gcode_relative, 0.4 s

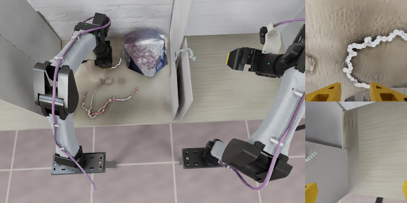R 274 -329 291, 52 31 -79, -1 -93 -37, 93. L 423 144 52, 9 -3 -100, 99 4 9, 27. Camera -28 -31 878, 30 -2 -95, -5 -100 0

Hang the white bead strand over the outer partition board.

T2 G91 G1 X0.2 Y0.1 Z1.1 A0.2 B0.0 C0.0 S27.7
